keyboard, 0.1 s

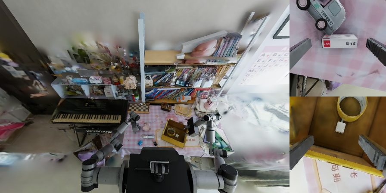R 370 1055 525, -35 93 9, 16 -3 99, 66. L -136 1159 614, 1 100 0, 24 0 -97, 79. Camera 1203, -1 72 70, 100 2 0

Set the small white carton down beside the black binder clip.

L> f2
